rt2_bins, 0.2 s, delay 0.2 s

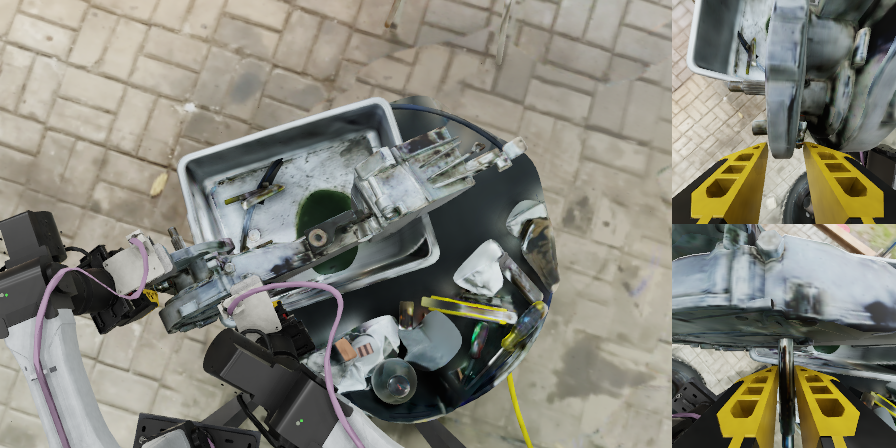R 237 153 223, 49 32 -81, 58 -81 3, 16. L 253 328 231, 19 -36 -92, -78 -63 9, 35. Camera 241 48 1193, 14 2 -99, 15 -99 0

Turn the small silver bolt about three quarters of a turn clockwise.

0 128 128 128 128 128 129 255 127 128 128 128 128 128 161
